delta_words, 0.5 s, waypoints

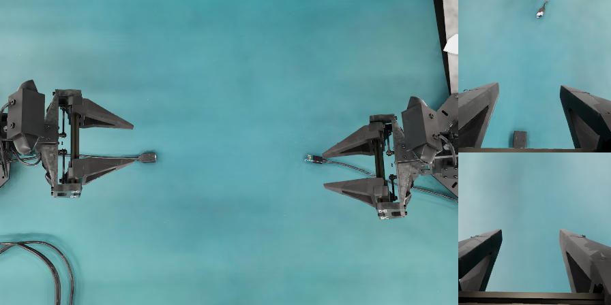R 168 670 107, -92 39 -3, 8 25 97, 47. L -153 648 141, 93 36 6, 10 -10 -99, 46. Camera 779, 1 98 20, 100 -1 0

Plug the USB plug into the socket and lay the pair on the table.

R right 44 down 69 away 35 tipaway 13 cw 8 tipright 8 close 1 L left 19 down 88 away 2 tipaway 4 ccw 3 tipleft 12 open 1
